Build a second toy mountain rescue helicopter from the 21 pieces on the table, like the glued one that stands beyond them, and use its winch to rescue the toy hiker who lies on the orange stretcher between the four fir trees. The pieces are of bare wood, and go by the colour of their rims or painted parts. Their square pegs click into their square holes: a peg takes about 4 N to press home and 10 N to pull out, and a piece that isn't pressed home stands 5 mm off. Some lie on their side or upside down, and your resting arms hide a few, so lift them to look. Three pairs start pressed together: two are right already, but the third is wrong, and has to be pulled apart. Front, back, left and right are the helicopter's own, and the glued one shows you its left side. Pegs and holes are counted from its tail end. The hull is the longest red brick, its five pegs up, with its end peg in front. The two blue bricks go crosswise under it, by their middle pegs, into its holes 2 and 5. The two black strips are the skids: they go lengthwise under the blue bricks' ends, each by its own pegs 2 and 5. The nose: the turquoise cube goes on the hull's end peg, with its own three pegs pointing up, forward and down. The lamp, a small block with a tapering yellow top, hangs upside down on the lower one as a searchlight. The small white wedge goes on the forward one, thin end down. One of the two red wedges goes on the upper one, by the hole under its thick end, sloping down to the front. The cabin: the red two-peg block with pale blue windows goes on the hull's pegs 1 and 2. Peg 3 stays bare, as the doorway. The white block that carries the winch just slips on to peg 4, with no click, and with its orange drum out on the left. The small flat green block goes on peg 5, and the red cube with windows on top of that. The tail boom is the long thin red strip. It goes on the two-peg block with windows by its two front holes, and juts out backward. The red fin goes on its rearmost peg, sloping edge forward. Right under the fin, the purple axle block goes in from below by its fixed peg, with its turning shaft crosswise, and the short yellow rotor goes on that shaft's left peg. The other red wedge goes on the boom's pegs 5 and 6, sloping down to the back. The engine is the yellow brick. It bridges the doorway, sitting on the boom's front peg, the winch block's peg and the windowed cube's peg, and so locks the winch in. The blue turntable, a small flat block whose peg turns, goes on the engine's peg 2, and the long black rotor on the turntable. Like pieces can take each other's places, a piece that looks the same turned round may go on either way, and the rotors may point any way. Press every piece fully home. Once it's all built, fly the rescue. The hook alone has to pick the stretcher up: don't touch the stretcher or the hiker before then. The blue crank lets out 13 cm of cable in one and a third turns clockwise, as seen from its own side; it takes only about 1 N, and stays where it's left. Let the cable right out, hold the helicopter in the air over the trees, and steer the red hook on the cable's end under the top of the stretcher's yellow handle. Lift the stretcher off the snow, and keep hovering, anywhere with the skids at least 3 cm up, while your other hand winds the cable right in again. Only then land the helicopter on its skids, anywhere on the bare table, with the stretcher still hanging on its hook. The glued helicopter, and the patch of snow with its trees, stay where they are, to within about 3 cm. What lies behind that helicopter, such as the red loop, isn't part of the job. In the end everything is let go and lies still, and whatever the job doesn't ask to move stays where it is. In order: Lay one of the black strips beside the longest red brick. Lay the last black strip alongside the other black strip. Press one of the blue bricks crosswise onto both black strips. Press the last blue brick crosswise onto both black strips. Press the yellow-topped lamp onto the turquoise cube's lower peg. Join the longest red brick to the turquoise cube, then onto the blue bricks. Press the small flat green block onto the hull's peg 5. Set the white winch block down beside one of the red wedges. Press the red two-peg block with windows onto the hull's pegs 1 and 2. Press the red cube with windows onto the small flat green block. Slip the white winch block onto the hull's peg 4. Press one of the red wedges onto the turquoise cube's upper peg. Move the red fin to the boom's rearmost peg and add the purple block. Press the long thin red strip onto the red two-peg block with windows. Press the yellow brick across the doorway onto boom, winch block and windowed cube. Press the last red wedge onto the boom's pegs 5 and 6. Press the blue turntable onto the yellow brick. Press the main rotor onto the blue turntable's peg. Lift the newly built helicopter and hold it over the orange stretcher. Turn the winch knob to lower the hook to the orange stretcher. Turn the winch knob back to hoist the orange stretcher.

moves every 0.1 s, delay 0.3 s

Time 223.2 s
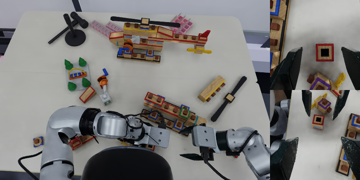C565 R536643271425566503506501600060e582604225 L519658274549586487473501404056e457619282

L497506498e497498500
L498505498
L499505498
L498505500
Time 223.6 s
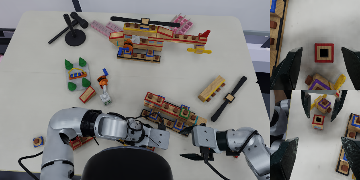C565 R536643271425566503506501600060e582604225 L519660274548587488474501403056e458620281

L498504500
L499503500
hold
hold
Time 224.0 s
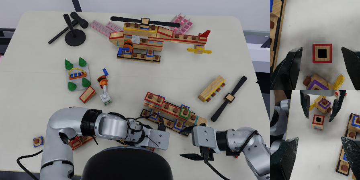C565 R536643271425566503506501600060e582604225 L519661273548587487475500403056e457619282

hold
hold
hold
L500510499
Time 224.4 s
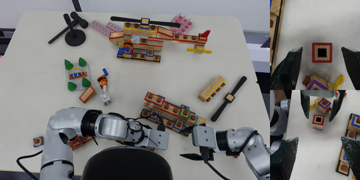C565 R536643271425565503506501600060e582604225 L518662273548587488475500403056e457620281

L500518499
L501517499
L501514500
L500513500
L500509499
L500508500
